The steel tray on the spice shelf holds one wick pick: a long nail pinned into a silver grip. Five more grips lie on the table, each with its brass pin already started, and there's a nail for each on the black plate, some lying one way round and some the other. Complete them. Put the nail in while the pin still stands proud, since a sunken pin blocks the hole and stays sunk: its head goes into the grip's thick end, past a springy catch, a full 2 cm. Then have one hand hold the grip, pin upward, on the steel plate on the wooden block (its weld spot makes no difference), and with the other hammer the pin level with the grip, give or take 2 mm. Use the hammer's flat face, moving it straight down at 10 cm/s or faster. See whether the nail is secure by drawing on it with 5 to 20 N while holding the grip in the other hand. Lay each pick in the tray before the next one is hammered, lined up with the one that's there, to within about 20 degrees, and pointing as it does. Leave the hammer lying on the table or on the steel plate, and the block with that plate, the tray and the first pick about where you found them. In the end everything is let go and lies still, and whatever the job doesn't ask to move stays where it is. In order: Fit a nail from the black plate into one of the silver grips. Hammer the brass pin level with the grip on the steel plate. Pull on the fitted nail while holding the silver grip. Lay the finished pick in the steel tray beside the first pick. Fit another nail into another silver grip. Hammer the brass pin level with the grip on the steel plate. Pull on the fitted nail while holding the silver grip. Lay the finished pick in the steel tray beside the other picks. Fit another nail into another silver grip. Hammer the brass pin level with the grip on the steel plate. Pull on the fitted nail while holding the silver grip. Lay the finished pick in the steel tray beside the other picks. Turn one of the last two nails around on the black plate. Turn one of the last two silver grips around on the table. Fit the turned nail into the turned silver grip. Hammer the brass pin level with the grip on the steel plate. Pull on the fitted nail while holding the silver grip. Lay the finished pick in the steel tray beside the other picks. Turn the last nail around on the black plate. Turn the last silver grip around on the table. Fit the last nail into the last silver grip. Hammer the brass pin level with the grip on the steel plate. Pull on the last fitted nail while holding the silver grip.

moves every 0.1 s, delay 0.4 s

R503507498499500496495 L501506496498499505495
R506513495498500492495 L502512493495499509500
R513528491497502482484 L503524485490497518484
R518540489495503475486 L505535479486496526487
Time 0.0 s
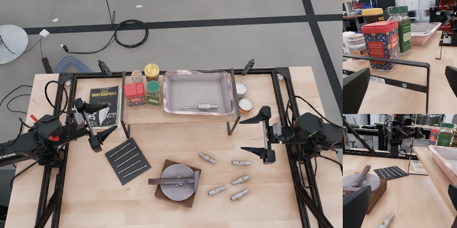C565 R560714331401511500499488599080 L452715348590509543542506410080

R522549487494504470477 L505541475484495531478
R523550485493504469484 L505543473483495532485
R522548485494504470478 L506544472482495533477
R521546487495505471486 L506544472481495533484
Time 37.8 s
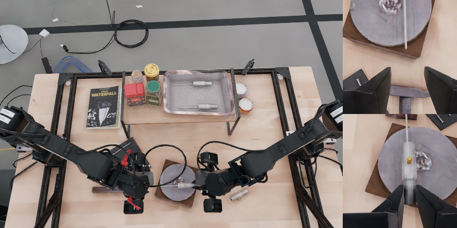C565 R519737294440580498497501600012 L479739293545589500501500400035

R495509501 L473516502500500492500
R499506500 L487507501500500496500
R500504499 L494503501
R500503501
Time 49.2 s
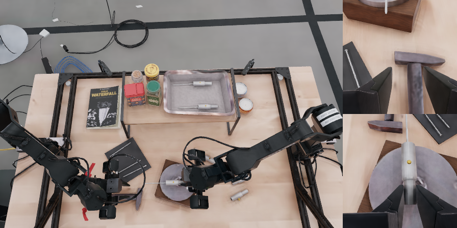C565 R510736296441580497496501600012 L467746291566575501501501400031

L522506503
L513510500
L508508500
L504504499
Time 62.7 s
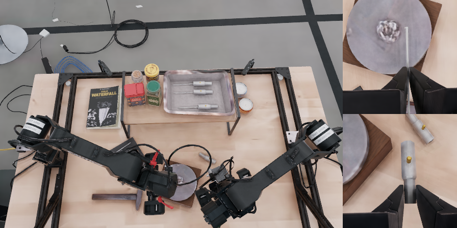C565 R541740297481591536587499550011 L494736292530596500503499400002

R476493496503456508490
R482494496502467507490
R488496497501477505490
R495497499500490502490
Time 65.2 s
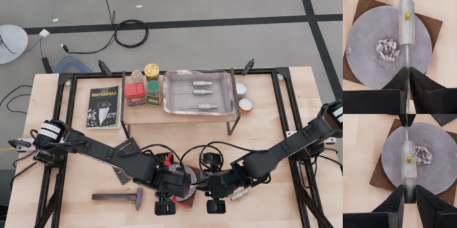C565 R523735293442582498496500600011 L502737292526596501503500400002

hold
L500500500500499500514
L500500500500499500507
L499499500500500500513
L498499500500500500507
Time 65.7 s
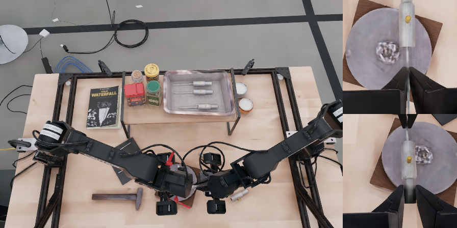C565 R523735293443582498496500600011 L503737292526597501503500400002

L492494500500500500516
L486487499499500499511
R500501500 L471493498500501495513
R499501501 L459501497500501491507
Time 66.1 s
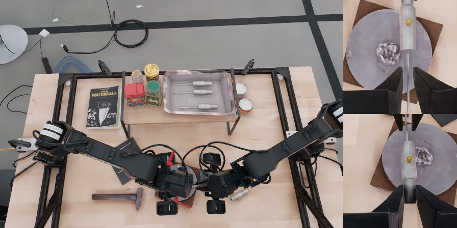C565 R523734293442582498496500600011 L503737292526596501503500400013

R493505502 L450513495500501487507
R488508504 L446520495499501485500
R480512506499500500490 L445527495500501485506
R476514507 L446529496500501485500
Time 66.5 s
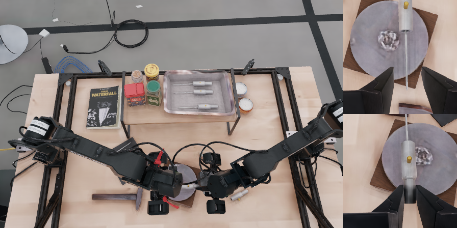C565 R523734293442582498496500600011 L495734292531595500502500400030

R477514506499501499490 L449530496499501485505
R481512505 L451531496499501486500
R489510503 L464524497499500490500
R495508502 L476517499500500493500
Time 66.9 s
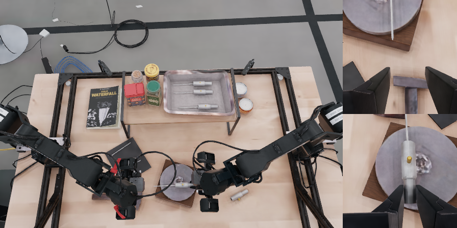C565 R517738295442582498497501600011 L474741289550587501500501400037

R498506501 L490507500500500496500
R500504501 L496502500
R500502499
R501502500
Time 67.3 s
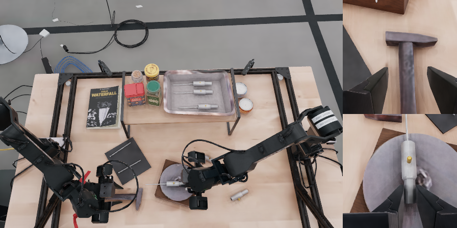C565 R511743297443582498498501600011 L458752287564577500499501400041

hold
hold
R501502500
R500502501
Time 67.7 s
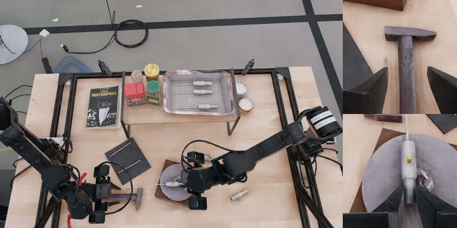C565 R510743296443582497498502600011 L456753287566575500499501400041

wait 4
L502505500
L505510499
L507517500500499500500
L508520500
L504516501
L500510500
L500505500500500501460
L501502500500499500460
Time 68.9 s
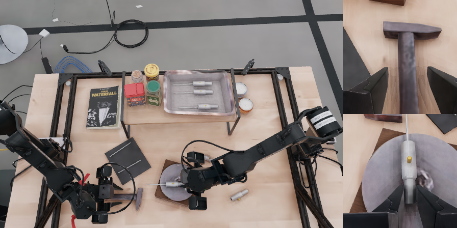C565 R510743296442582497498502600011 L458757287566575501500501400041

L501500500500499500473
L500501500500500500480
L500501501500500500480
L499501501501500501480
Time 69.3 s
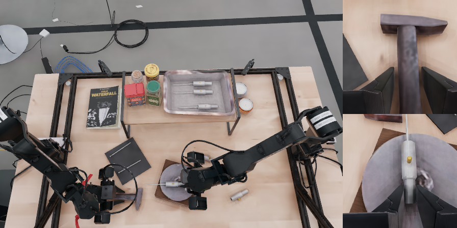C565 R510743296442582497498502600011 L459761287566575500500501400025

hold
hold
hold
hold
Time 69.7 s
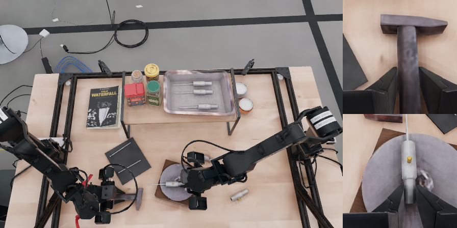C565 R510743296442582497498502600011 L459761287566575501500501400022

L500494500499500500490
R500500500 L500487501
R500499500 L500475505491496495490
L500464508483492490490
L506462512472489488490
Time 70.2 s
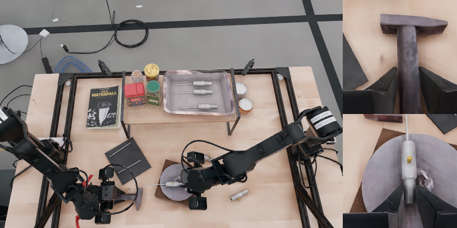C565 R510743296442582497498502600011 L459761287566575501500501400022

R500499500 L512463514464489487490
L523464509459491488490
L531465504457493490490
L539466498454496493490
